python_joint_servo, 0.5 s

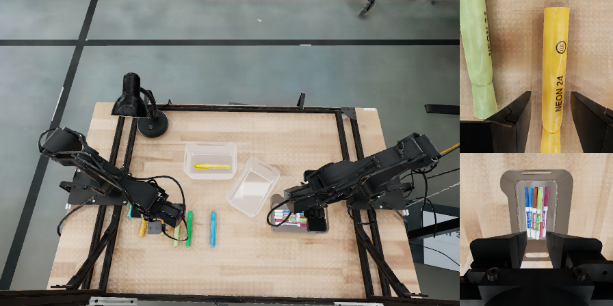R joints 20 87 77 -80 0 23, -92 -217 167, 0 0 -100, -100 4 0, 24. L joints -25 85 41 -45 0 64, -93 263 20, 0 0 -100, -1 100 0, 29. Camera -321 27 1023, 43 0 -90, 2 -100 1
right.servo_j([0.353, 1.513, 1.348, -1.395, -0.004, 0.393])
right.gripper.move(0.024)
left.servo_j([-0.440, 1.488, 0.715, -0.784, -0.001, 1.112])
left.gripper.move(0.029)

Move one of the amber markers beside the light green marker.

left.servo_j([-0.438, 1.503, 0.710, -0.769, -0.001, 1.108])
left.gripper.move(0.000)
